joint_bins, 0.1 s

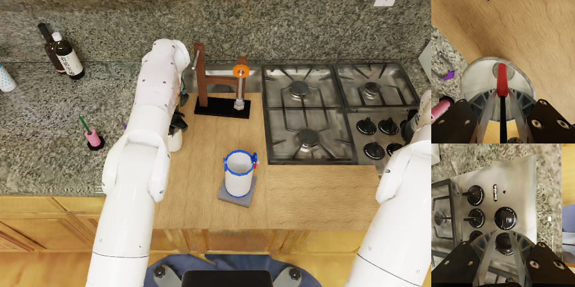R joints 32 -67 -118 -47 -98 29 -48, 555 -545 78, 29 -19 -94, -95 3 -30, 25. L joints -22 -98 101 -27 -97 55 -88, 565 190 95, -6 12 -99, -60 -80 -6, 21. Camera -3 -2 877, 57 4 -82, 3 -100 -3

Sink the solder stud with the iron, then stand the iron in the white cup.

141 126 125 111 125 133 136 132 117 129 123 114 123 121 141 0
